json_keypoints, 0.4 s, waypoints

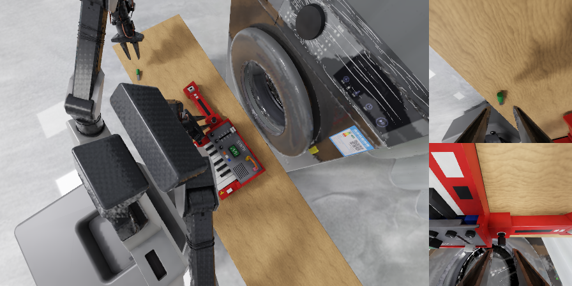R 306 126 431, 77 1 -64, 0 100 1, 24. L 215 537 407, -23 -41 -88, 83 -55 3, 27. Camera 186 -105 1167, 13 19 -97, 83 -56 0
{"right": {"points": [213.7, 125.7, 508.2, 305.6, 104.7, 430.9, 305.5, 148.3, 431.2]}, "left": {"points": [242.4, 585.7, 512.9, 234.2, 524.0, 407.6, 194.8, 550.0, 406.1]}}

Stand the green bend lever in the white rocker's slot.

{"right": {"points": [213.9, 125.7, 508.3, 305.8, 105.3, 430.9, 305.7, 147.7, 431.2]}, "left": {"points": [232.9, 589.9, 499.6, 227.4, 527.0, 394.6, 184.1, 549.6, 394.7]}}
